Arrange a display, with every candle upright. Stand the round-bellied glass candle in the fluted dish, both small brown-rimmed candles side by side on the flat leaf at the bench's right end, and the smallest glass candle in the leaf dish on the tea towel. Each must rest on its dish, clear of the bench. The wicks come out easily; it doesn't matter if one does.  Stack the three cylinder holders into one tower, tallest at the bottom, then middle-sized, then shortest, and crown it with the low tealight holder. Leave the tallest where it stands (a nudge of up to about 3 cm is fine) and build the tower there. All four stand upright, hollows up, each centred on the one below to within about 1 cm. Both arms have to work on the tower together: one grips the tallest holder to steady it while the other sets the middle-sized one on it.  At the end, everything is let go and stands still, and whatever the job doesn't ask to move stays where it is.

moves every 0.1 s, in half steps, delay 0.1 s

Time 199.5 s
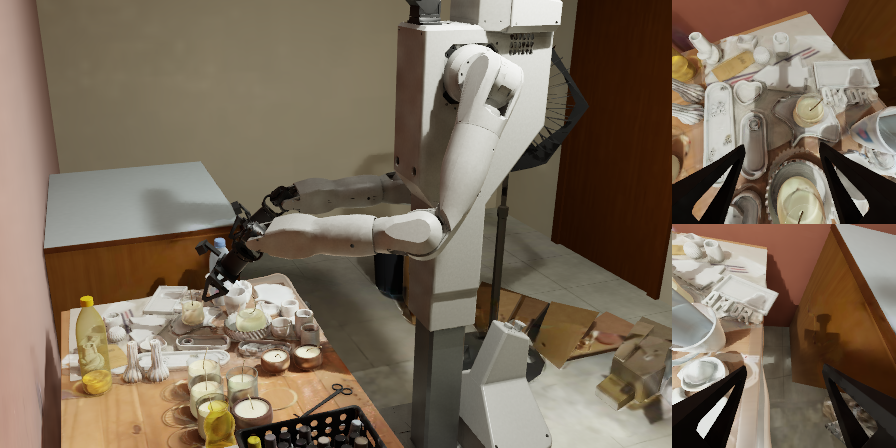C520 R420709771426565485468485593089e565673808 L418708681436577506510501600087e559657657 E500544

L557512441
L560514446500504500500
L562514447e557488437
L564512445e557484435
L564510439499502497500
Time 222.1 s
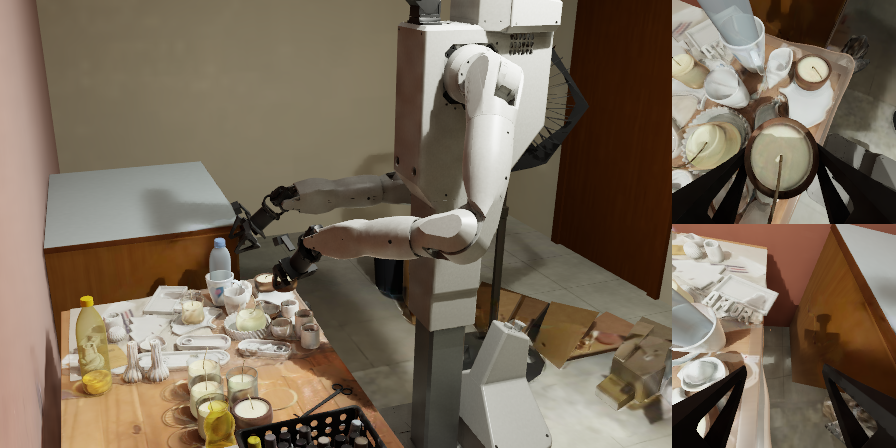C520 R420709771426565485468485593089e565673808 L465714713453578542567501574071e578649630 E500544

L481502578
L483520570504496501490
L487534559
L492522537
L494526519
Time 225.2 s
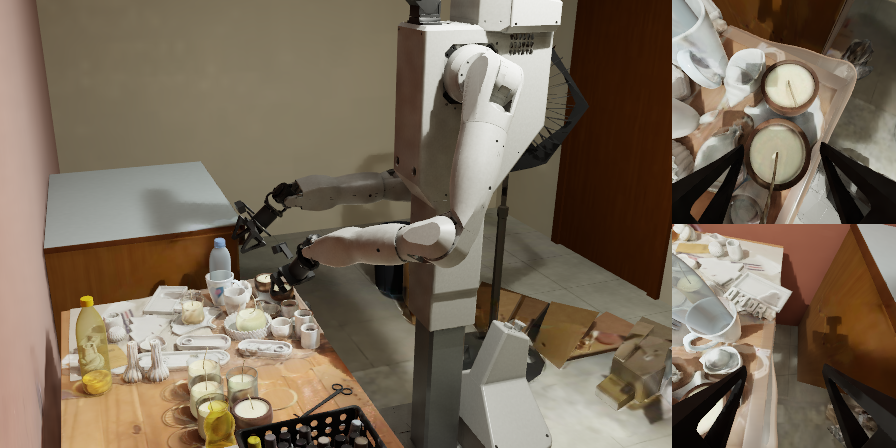C520 R426708769432568474456490589089e566672816 L463727733451577541565500576089e572657646 E500544

R563500493503466484500 L519454481503498503500
R561498480503464484500 L521456480
R558498471505462485500 L530468474505498504500
R555498468506464487500 L534476467506498506500
R546496463508466490500 L535488457508498509500
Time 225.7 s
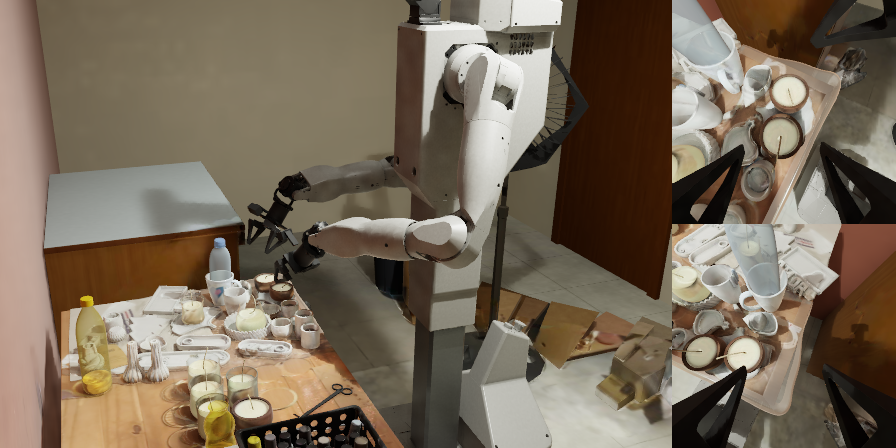C520 R442709764454577457430497571089e564666835 L466716729448574543564501577089e578654639 E500544

R541494452507466492500 L535498451508498509500
R533494444509468492500 L531502449510498509500
R525492443510470495500 L531506449510498509500
R519492441509472499494 L531506451510500509500
R517494440507474498494 L533508452510500509500
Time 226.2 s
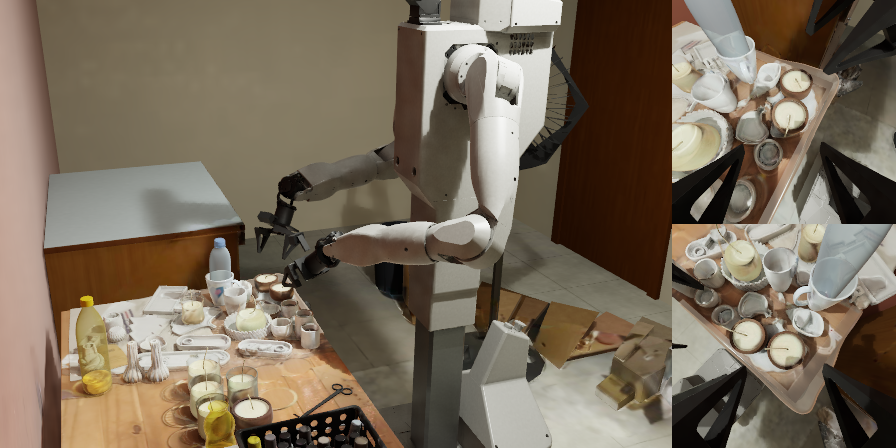C520 R453709750474583451412500548088e553662843 L473714718441565547563500578089e589650629 E500544

R520496439509474499495 L531506449509498511496
R521496437509474499500 L531506449509498511500
R518494439509474499500 L533508452510500509495
R516494440509474499500 L533508452510498509500
R516494440508474501500 L530506449507498511500
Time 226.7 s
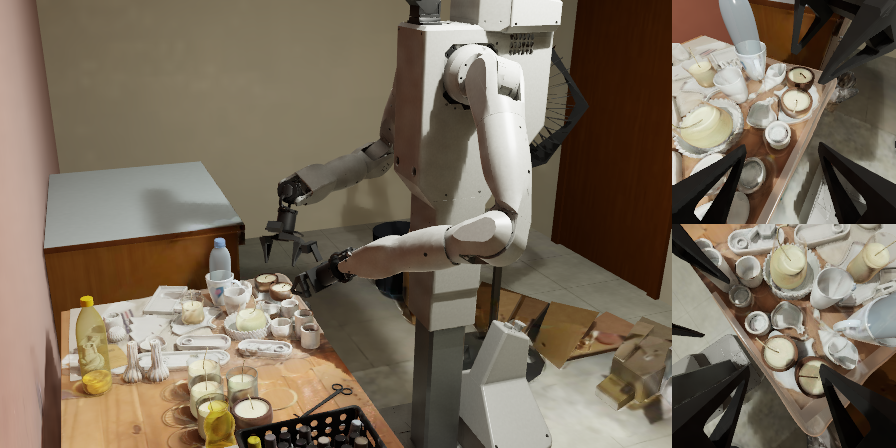C520 R461709733488587452403500525082e539660841 L479714707435555553563500578084e599646623 E500544

R514494437510474501500 L531508449507498511500
R517496436510474501495 L534510448509498511500
R516494434508474501495 L532508447510498509500
R514492433506476502500 L533510450508500509500
R517492430506476502500 L530508449507500511500
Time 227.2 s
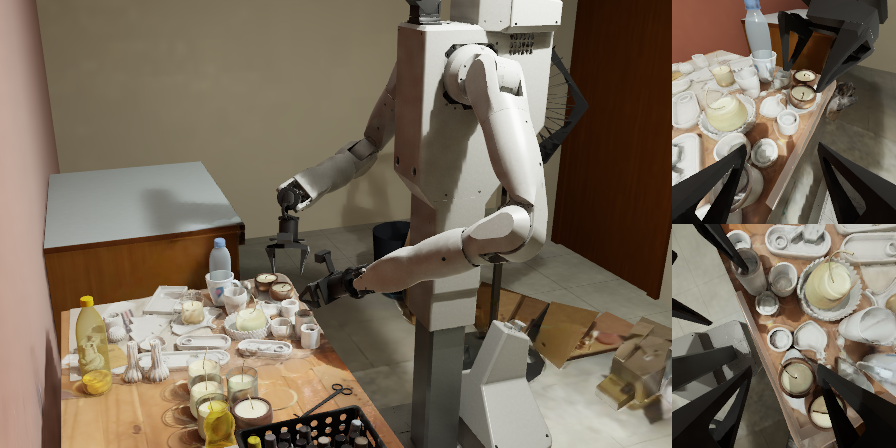C520 R468711719499591459400500502077e525657834 L485714696429543556562500578084e607641618 E500544

R517494428506478502500 L530506449509498511500e538488494
R518494426506480502500 L531506449510498509500e537490495
R517492423503480503500 L535510452510498509495
R521492425503480503500 L535512452510498509495
R521494425502482501500e485506432 L533510452510498509500
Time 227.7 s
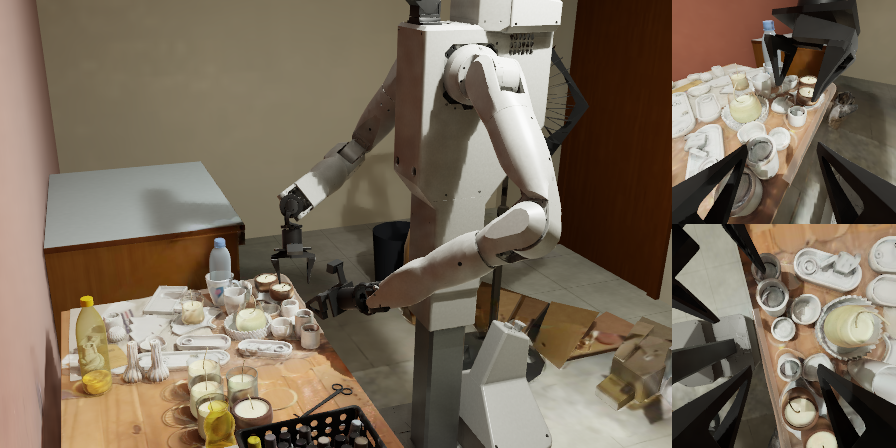C520 R474711703506593465401500484077e515656821 L490714685425531558562501579080e614638616 E500544

R521494425502484501500e490508429 L533508452510498509500
R526498422500486500500 L530506449509498511500
R528496423500486500500 L528506448509498511500
R521494423499490502500 L531508451508498509500
R521494425499490502500 L530508453508498509500
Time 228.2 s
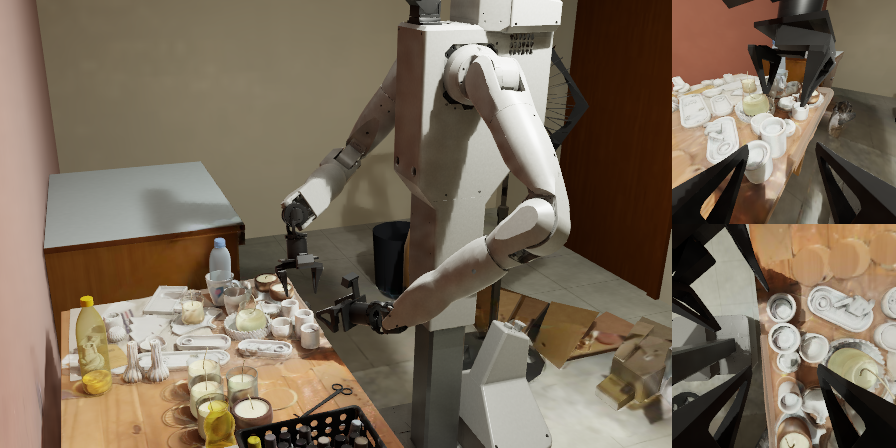C520 R480712686509594468404500472077e512657806 L497715674422519560561500579079e619636615 E500544

R514496450500494500500 L521506469504498506500
R514500458500494500500e514510456 L514516475503498505500
R511504459e521512456 L512520483504500506500
R513512460498496499500 L510522482505500504500e511522523
R519506468 L508516490e514520521
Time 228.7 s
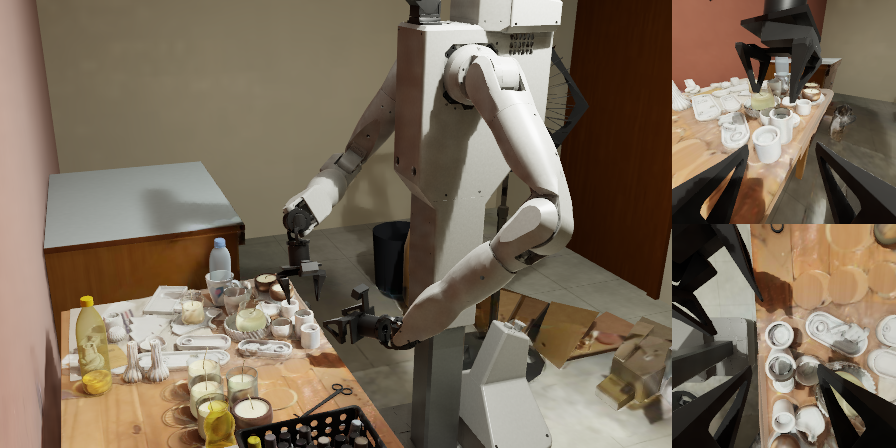C520 R482712675510594469405499467077e512658795 L501718666421513560561501579079e620636615 E500544

R513512481 L509518499
R504516489 L512522508
R504520493e523512482 L507518504
R506518494e527514483 L505512504
R513518492 L506512502e509516518
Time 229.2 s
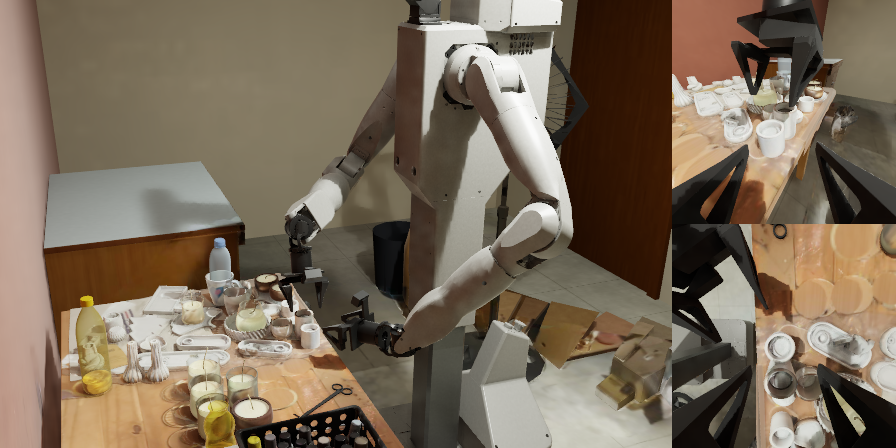C520 R483715671510594468406498466077e515659790 L501721664421512560560501580079e621639619 E500544

R512516489 L504512501e510518520
R505514491 L509516505
R504510495 L507512504
R503504497e514506490 L507508504
R503500497e513506492 L506504502
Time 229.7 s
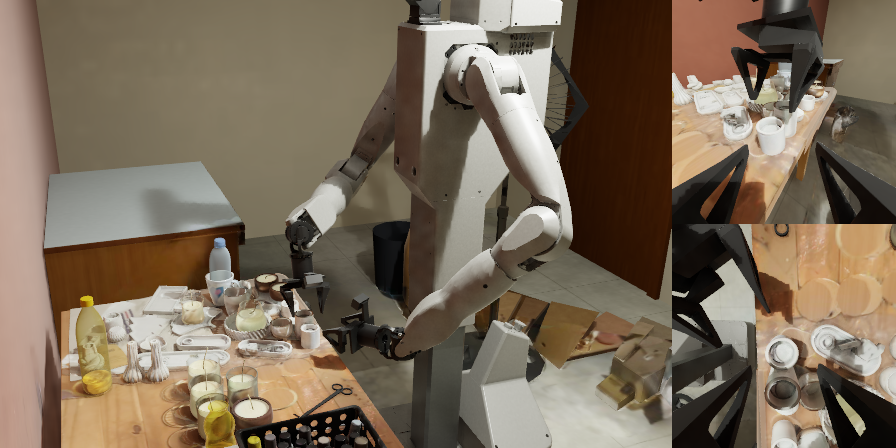C520 R484718670511594468406499466077e518661788 L501723664420511560560500580079e622642621 E500544

R508502496 L504502501
R505500497 L504502501
R503500497 L504502501
L504502501
hold
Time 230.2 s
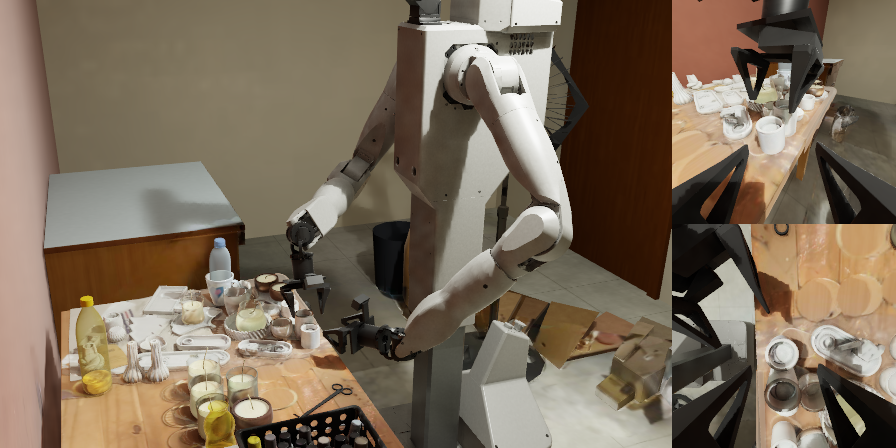C520 R485719670511594468406499466077e519661788 L501723664421511560560500580079e622642621 E500544

hold
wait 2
R503520497
R504538493
R506544494
R508528496
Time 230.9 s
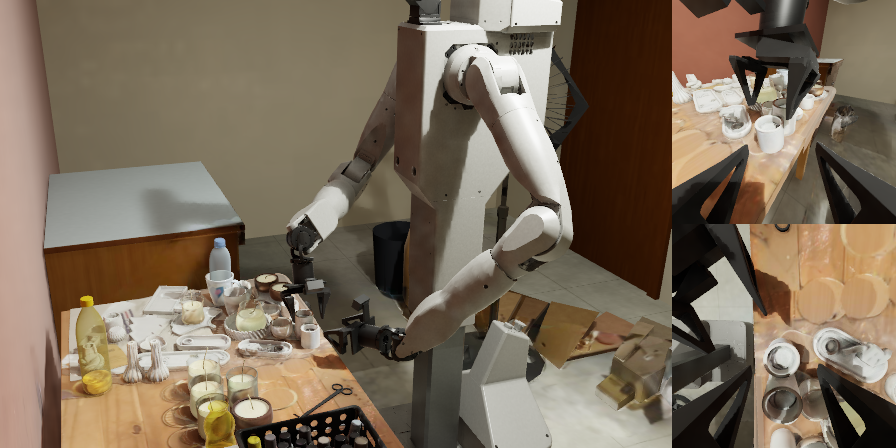C520 R485723669511594468406499465077e520662786 L501724664421511560560500580079e622642621 E500544

R506520496
R503518497
R502518494e522508484
R503518497e525508483
R508520496
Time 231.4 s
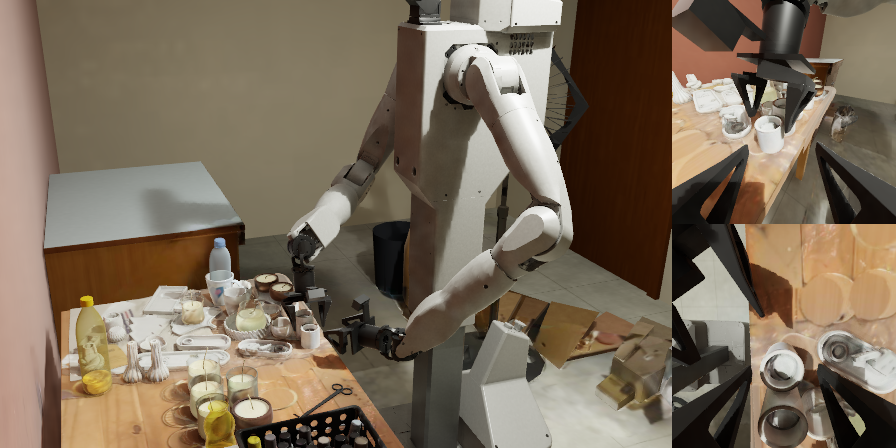C520 R485727668510594468406499466077e523663784 L501724664421511560560500580079e622642621 E500544

R509518497
R505516497
R503512497
R501506498500498500460
R501502498500498500460
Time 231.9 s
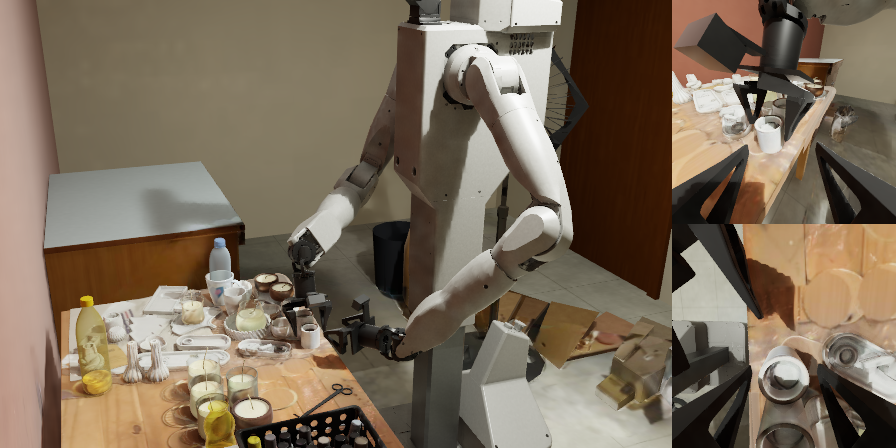C520 R486731668512594468406500465070e526664782 L501724664421511560560500580079e622642621 E500544

R500500500502500501460e508502494
R500500500502500501460e510502495
R503502499500500500460
R502502501500500500460
hold
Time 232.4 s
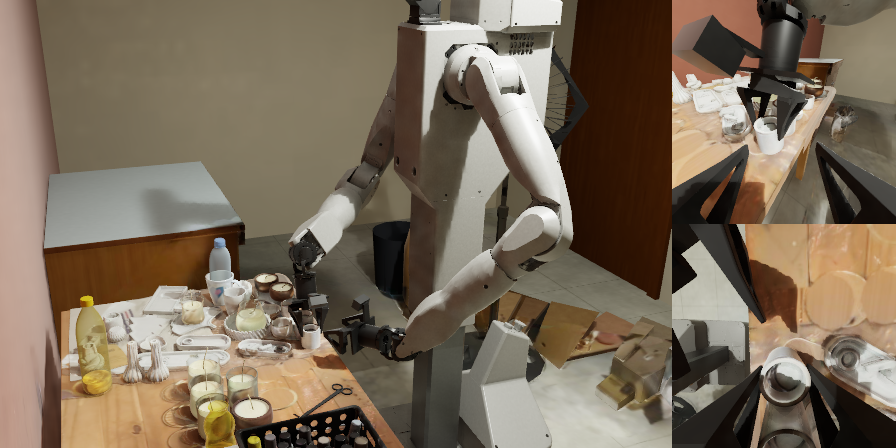C520 R487731667512594469407500464050e527664781 L501724664421511560560500580079e622642621 E500544

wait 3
R499474502
R497446501
R499424497
R489414494
R487412496e485494506 L480504517e498522525
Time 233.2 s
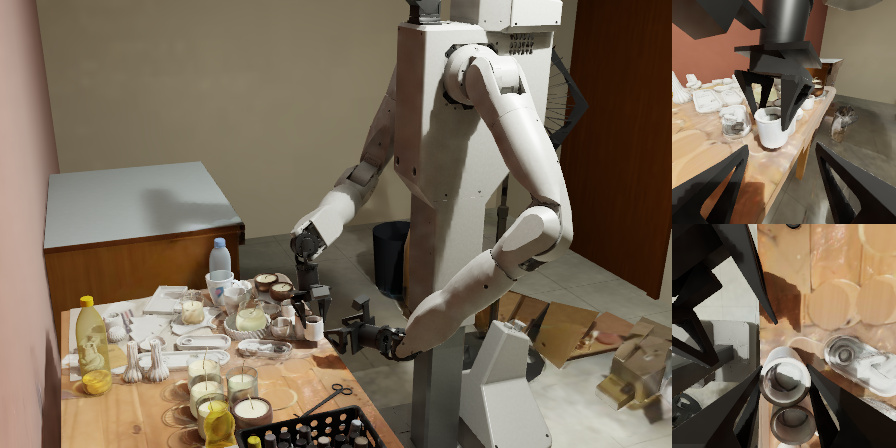C520 R489723668513594470407501464050e525664783 L501724664421511560560500580079e622642622 E500544

R488414498e491496503 L459508535e487538538
R484440522 L445510553
R481466544498502499490 L445512560
R480488542 L458502532
R477500543 L458500520
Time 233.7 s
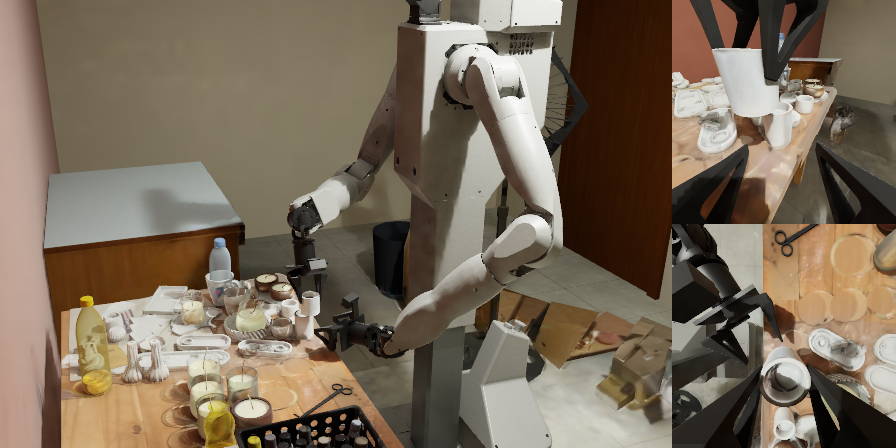C520 R486708671512594468407499464050e523663787 L494727675421511561561499579079e618649629 E500544

R484498537e519510519 L460502518
R487492532e527512515 L460504519e478524529
R496496518 L468498519e485520527
R507496504 L474498521
R503492497 L482504517
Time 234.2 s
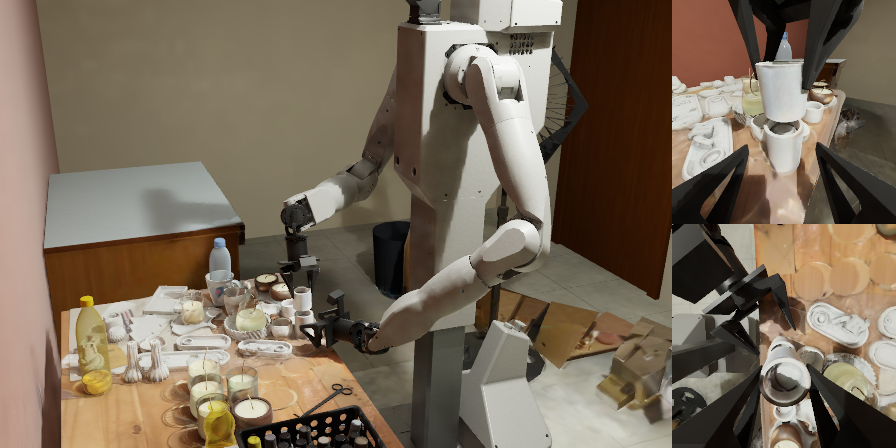C520 R481710681511595470406501467050e526665793 L485726678420510560560500580079e613654634 E500544

R499490496e516506489 L484506511
R499492496e521508486 L485504508
R504494493 L479498506
R507494492 L479496508
R497494497 L482500511
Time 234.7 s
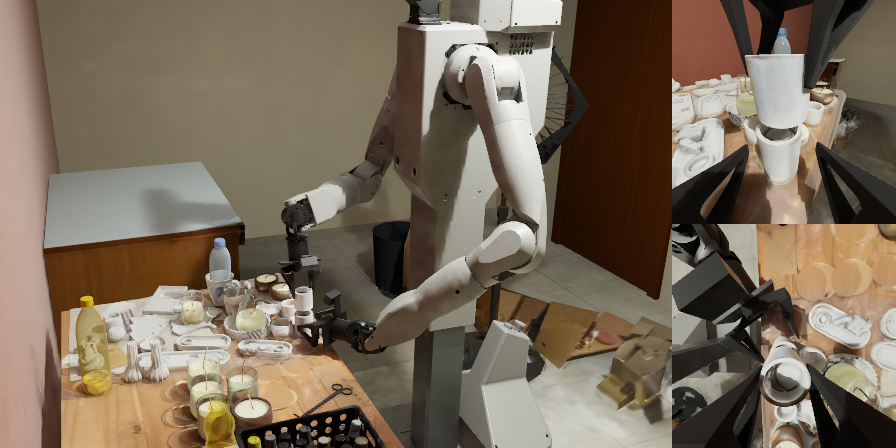C520 R482710681512594469406501466050e528666791 L483728681421511560560500580079e611656636 E500544

R494494498e519506487 L487500508
R494494498e519506487 L491500503500500500460
R501498496 L494500500500498500460
R509504499 L494498498499498502460
R501502503 L496498499499500502460
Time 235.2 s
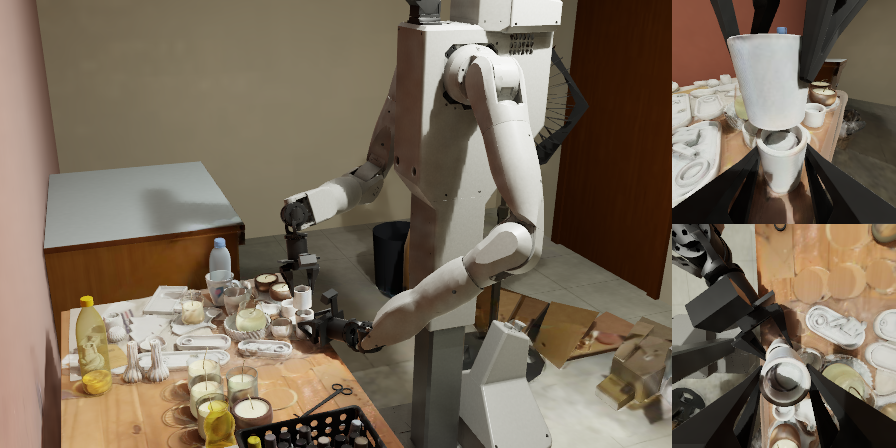C520 R481709680511594469406500466050e530666790 L481728682420510560560500580050e610656637 E500544

L496498499498500499460
L496500499498500499460
hold
hold
hold
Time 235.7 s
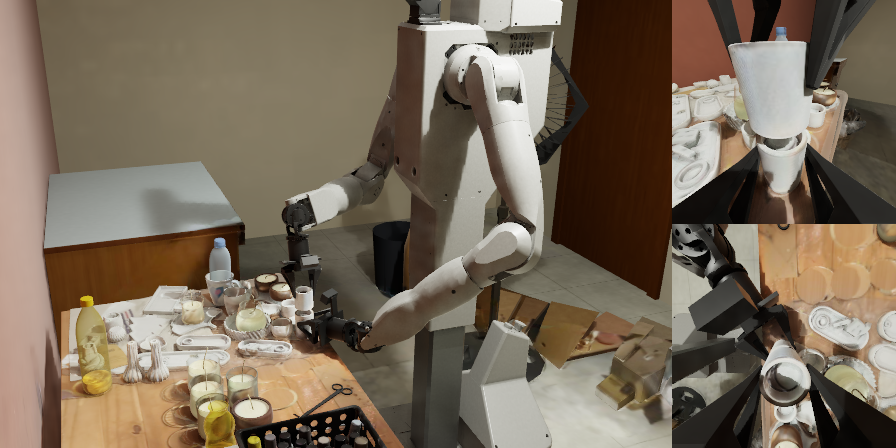C520 R482709680512594469406500466050e530666790 L481728682421511560560500580050e610657637 E500544

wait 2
R499510502
R501518503
R503522503
R504514501e521506492
R502512501e524508491
R504514499
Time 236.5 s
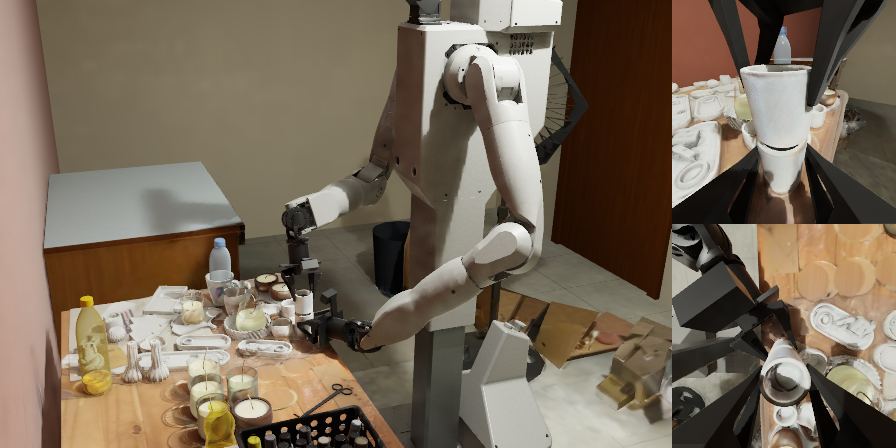C520 R481712681511595469406500466050e532667789 L481728682421511560560500580050e610657637 E500544

R509516499
R504516501
R502512501
R504506499e516504495
R504506499e516504495
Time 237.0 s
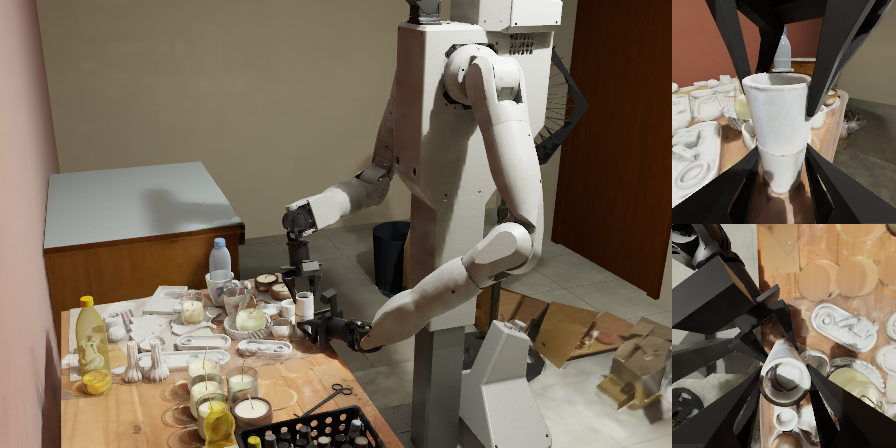C520 R482714681512594469406500466050e535668788 L481728682421511560560500580050e610657637 E500544

R504506499
R504504501
R501504503
R499504504
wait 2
R502502501500500500535
R502502501500500500535
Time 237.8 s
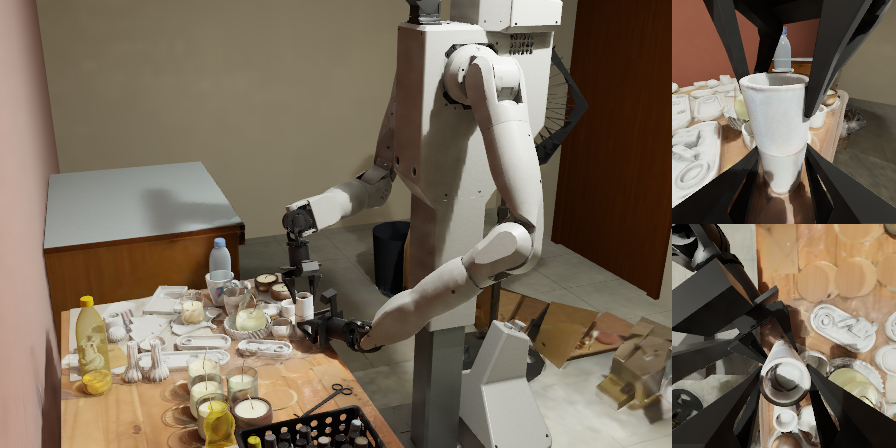C520 R482714680511594468406500466051e536668787 L481728682421511560560500580050e610657637 E500544

R502502501500500500531
R500500500500500500511
R498496499
hold
hold
R498486499 L501498498500500500529
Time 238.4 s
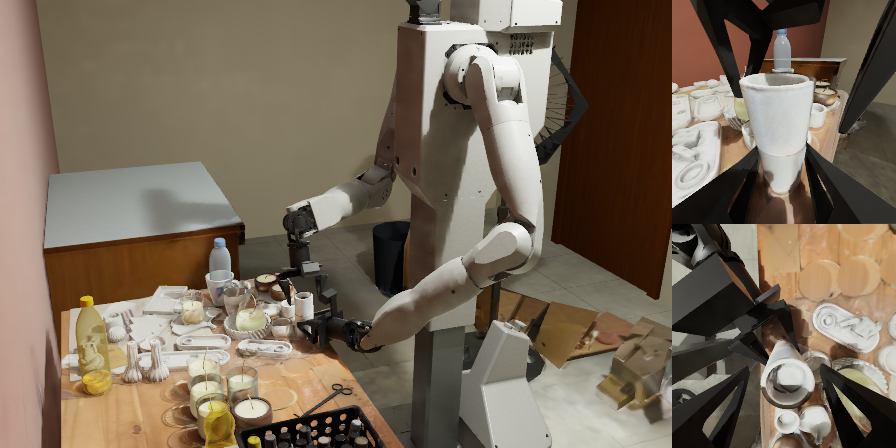C520 R482714680512594469406500466083e536668787 L481728682421511560560500580050e610657637 E500544

R499472502 L500500500500500500529
R496462505 L500500500500500500526
R492456506 L502500501500500500508
R492460506 L522496484
R494466506e497498501 L544496468
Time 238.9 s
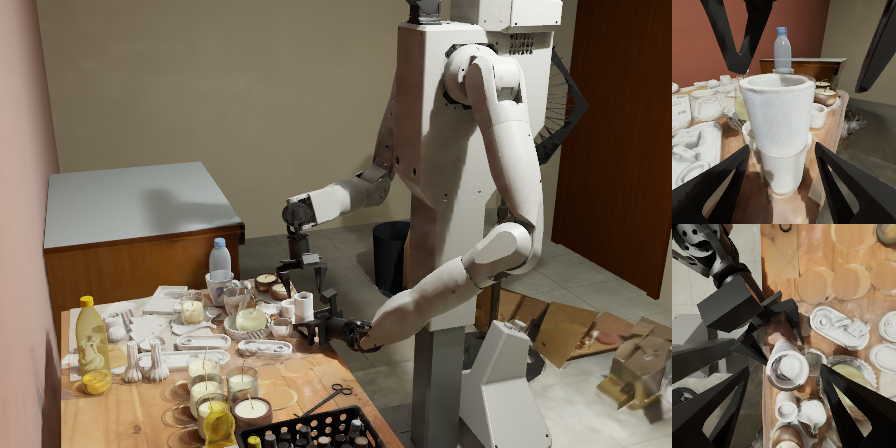C520 R482707681512594468406500466083e535668788 L481727682421510560560501580077e611655636 E500544

R497480503e503500499 L561490457
R503492499 L571494450
L550498468
L539490477e537484491
L533482481e536486493
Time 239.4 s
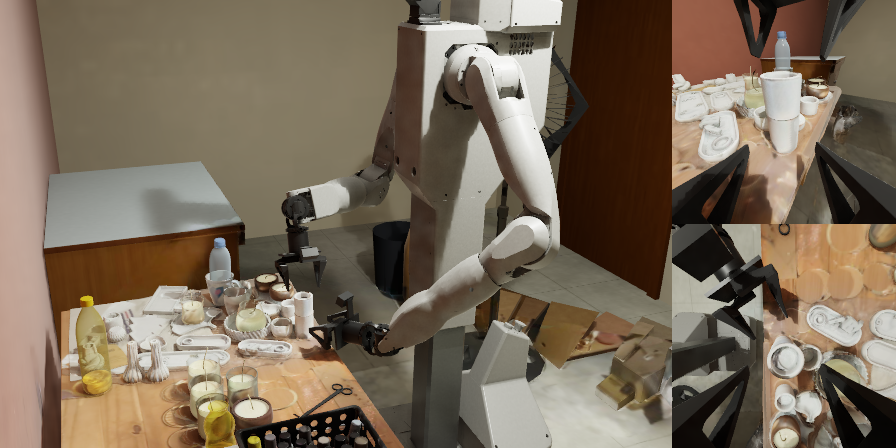C520 R482704682511594469406500465083e534668789 L492726673421512560560501580077e618650630 E500544

L535480484
L535496488
L532500487
L525494489
L521490492
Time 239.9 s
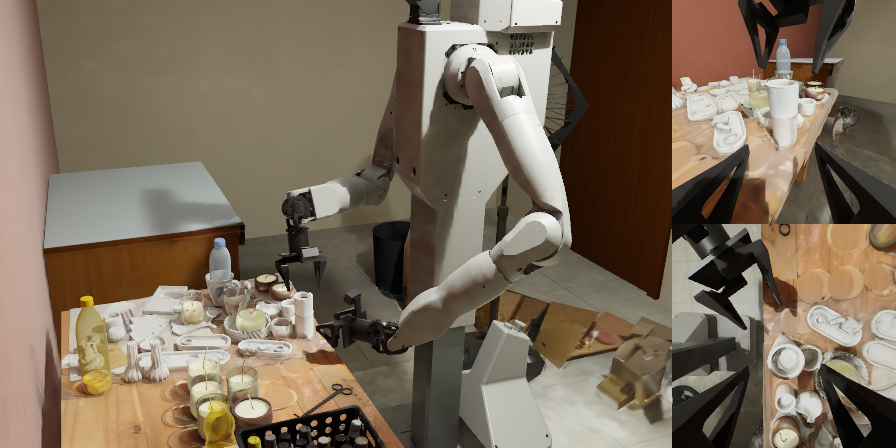C520 R482704682511594469406500465083e534668788 L497722669421511560560501580077e624647628 E500544

L519494494
Re510502495 L518494491e518496502
Re510502495 L515492492e518496504
L518496495
L516500501
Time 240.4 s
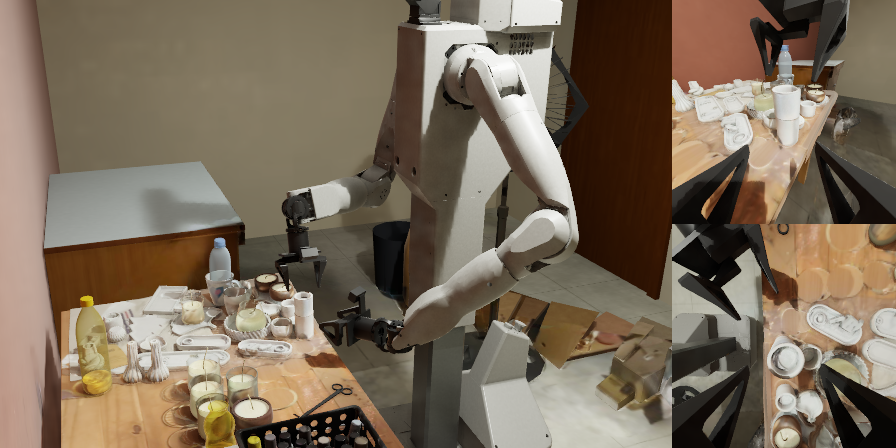C520 R482704682511594469406500466083e535668788 L499719666420510559560502580077e627645627 E500544

L514502502
L510502501
L508502502
L506502502
L506502502
L506502502
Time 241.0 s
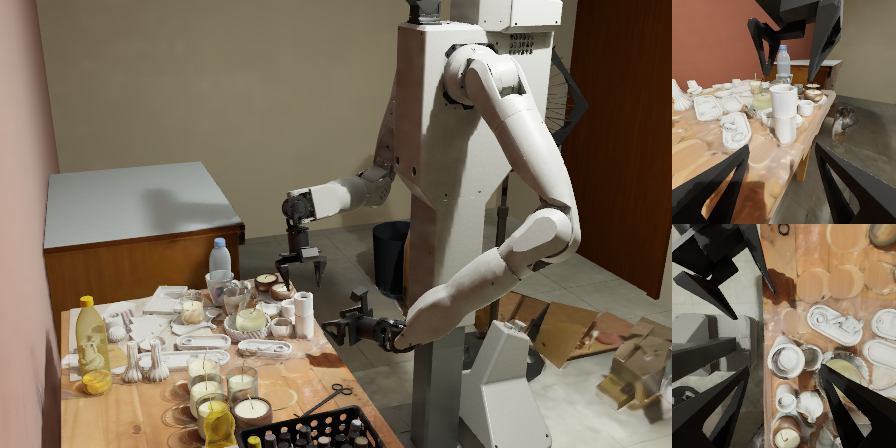C520 R482704682511594469406500466083e535668788 L500719666420511560560501580077e628645626 E500544

hold
hold
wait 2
R491506520496502499500
R484514541494502498500
R481522557492502498496
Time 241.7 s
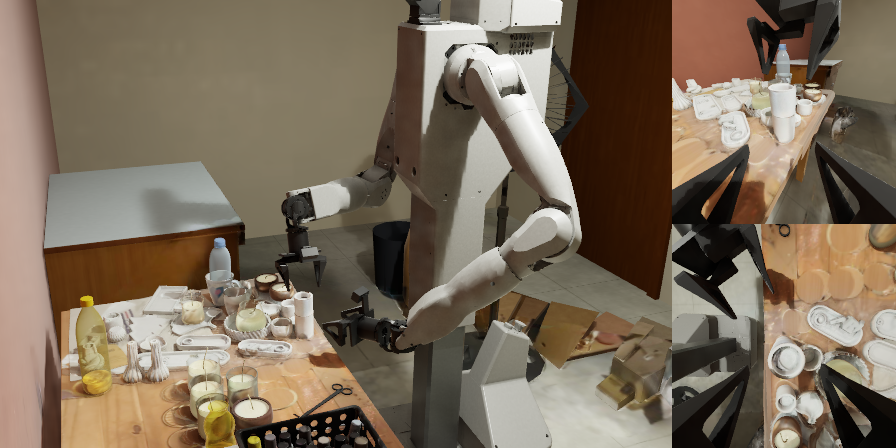C520 R481704683512594467406500466083e536668789 L501719666421511560560501580077e628644626 E500544

R478528568494502498500
R478528567494504498494
R479526563492502498500
R481522559492502498500
R479522563492502498500e502498553
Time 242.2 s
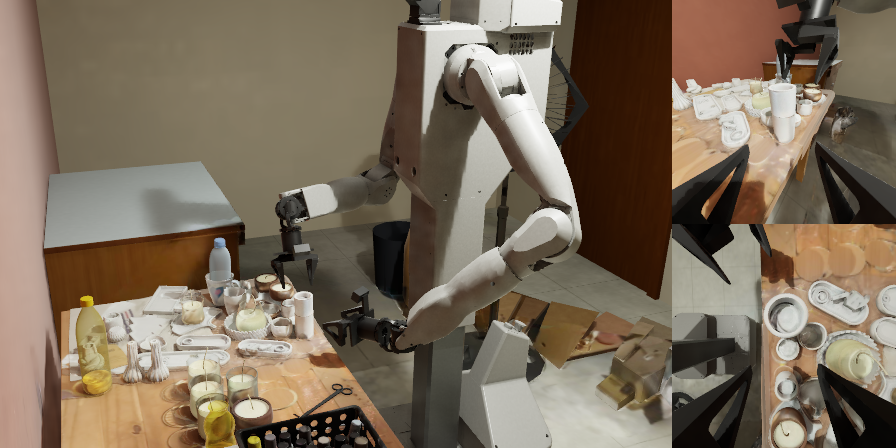C520 R476710697514591461406500467077e540670799 L501719666421511560560501580077e628644626 E500544

R478524562492502498495e501496555
R474524565494502498495
R481516544
R492516531498502499500
R490518530496502499500
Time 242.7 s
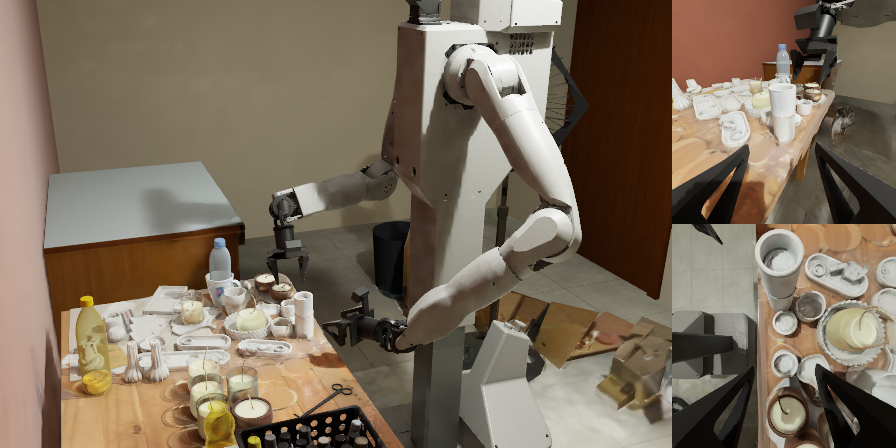C520 R470714711514589456405500469071e541669809 L501719666421511560560501580077e628644626 E500544

R491518529
R493514523497502497500
R494516513
R497518503
R498520499
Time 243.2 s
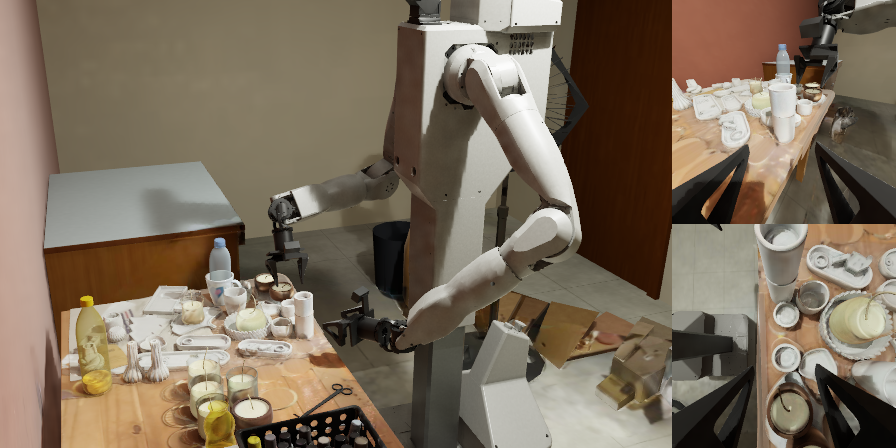C520 R470717714516587453405500469071e543669811 L501719666421511560560501580077e628644626 E500544

R500518500
R499516497
R501514496
R501512496
R501506498
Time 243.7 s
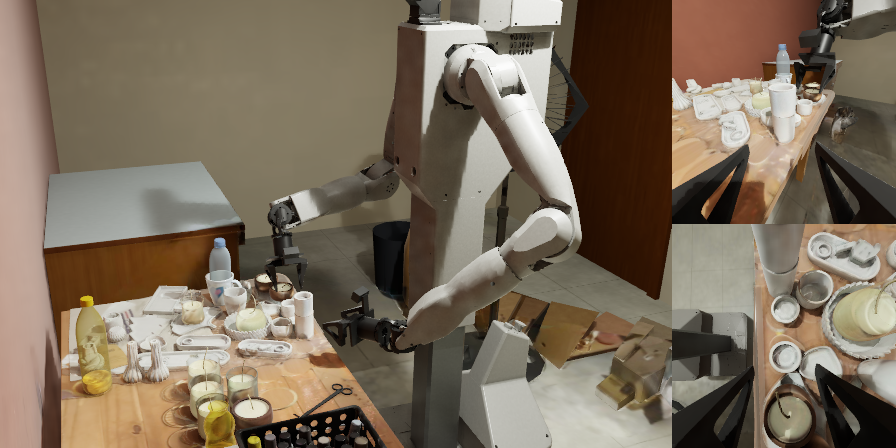C520 R469721715515587453405500469071e543670811 L501719666421511560560501580077e628644626 E500544

hold
hold
hold
R500520494
R501534490
R504538489
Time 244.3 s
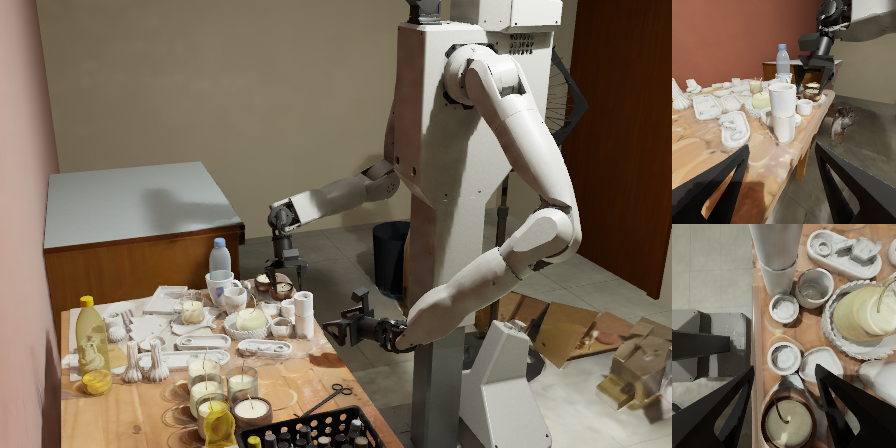C520 R469724715515587453405500470071e543670810 L501719666421511560560501580077e628644626 E500544

R503520490
R500514494
R497516495
R500516494
R502514494
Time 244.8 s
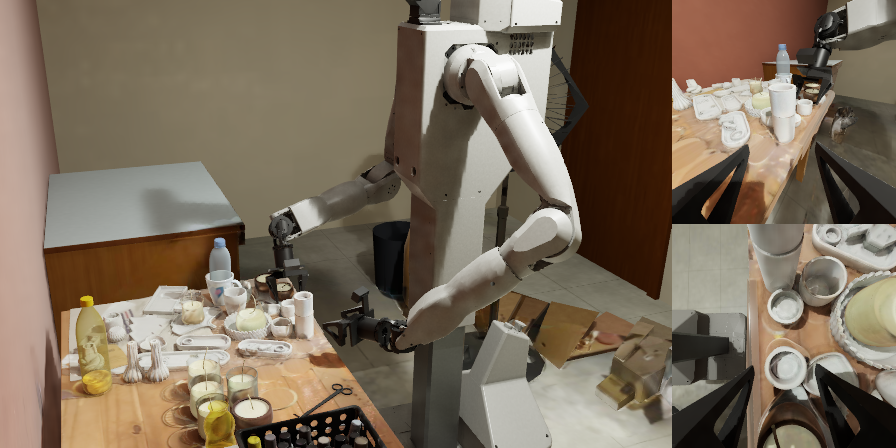C520 R470730713515587453405501470071e544670808 L501719666421511560560501580077e628644626 E500544

R500512494
R498514493
R498514493
R497506495
R499500497499500502460
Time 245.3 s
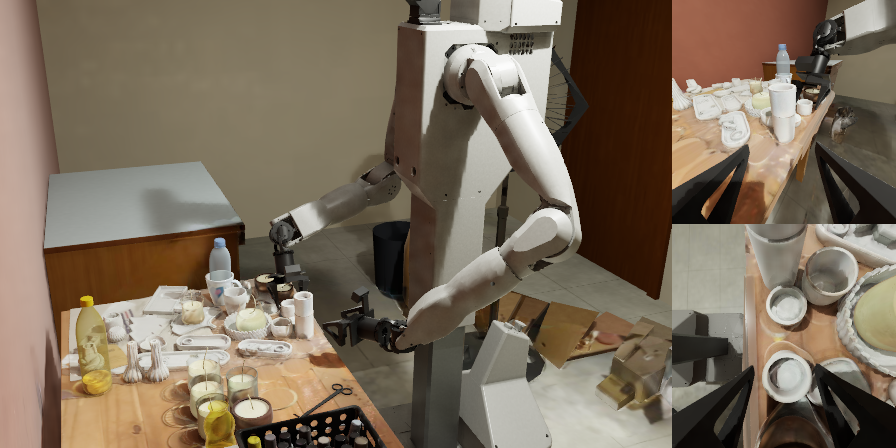C520 R470734712516587453405501470071e544670806 L501719666421511560560501580077e628644626 E500544

R498498499499500502460
R497498501501500503460
R497498501502500501460
R497500501500500500460
R500500500500500500460
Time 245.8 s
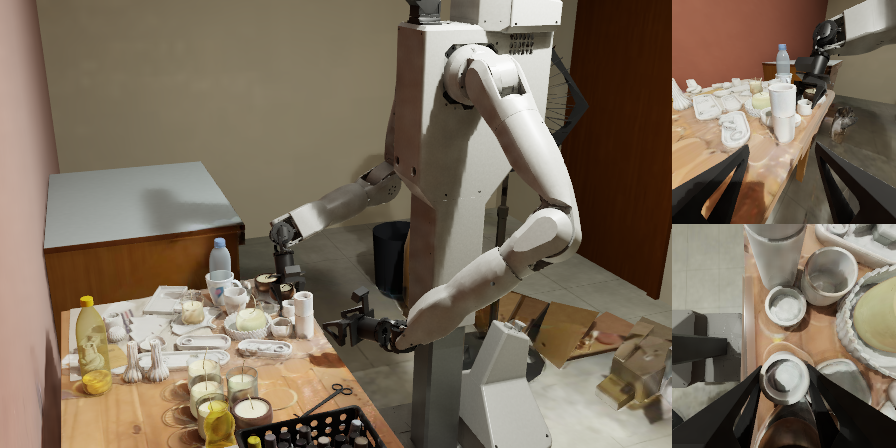C520 R470734712515587453405500470051e544670806 L501719666421511560560501580077e628644626 E500544

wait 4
R503474499
R505448497
R508424494
R506422496
R508424496
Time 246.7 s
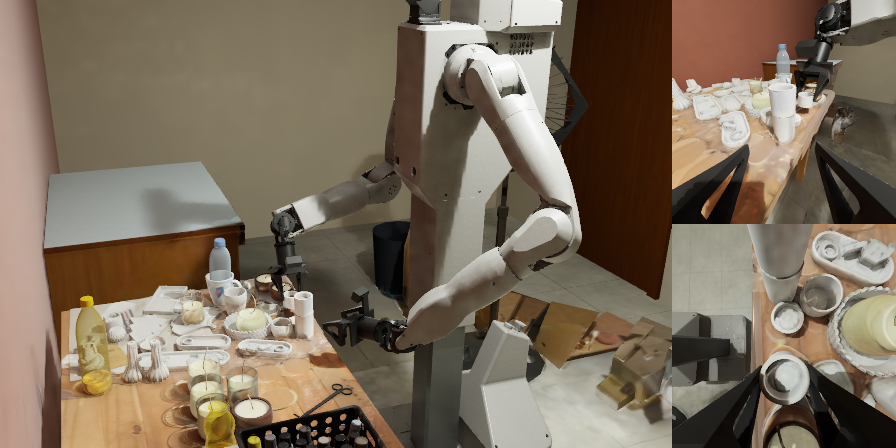C520 R471724710515587453405500470051e544670807 L501719666421511560560501580077e628644626 E500544

R508426494
R511426485
R513428475
R516436459
R517442449e473494485
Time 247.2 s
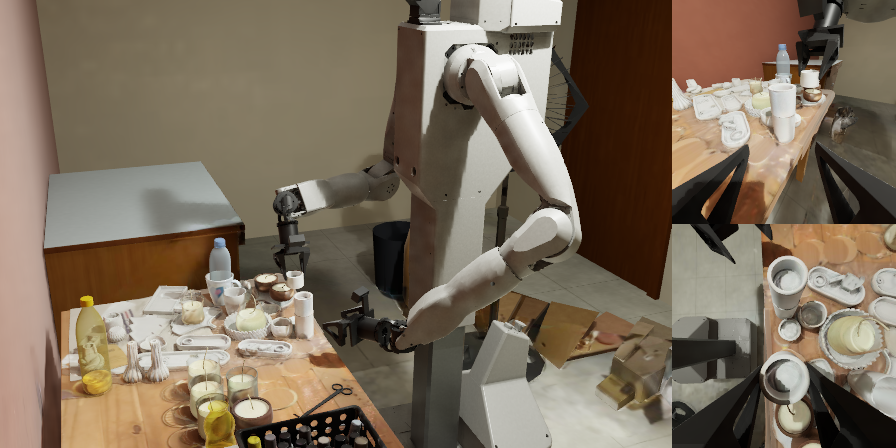C520 R474708708515587453405500470051e543670809 L501719666421511560560501580077e628644626 E500544

R519454437e473494474
R519460430
R515470429
R517476428
R512484449
